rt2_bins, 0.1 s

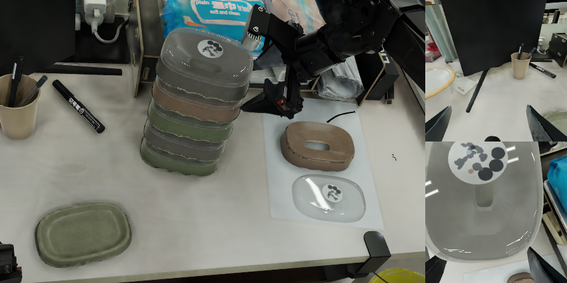R 439 -93 202, 21 53 -82, 93 -36 1, 87. L 244 328 142, 98 12 -13, 12 -99 -4, 88. Camera -105 192 772, 59 -27 -76, -17 -96 21

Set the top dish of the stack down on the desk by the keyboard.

0 128 130 127 128 128 128 0 128 128 128 128 128 128 0
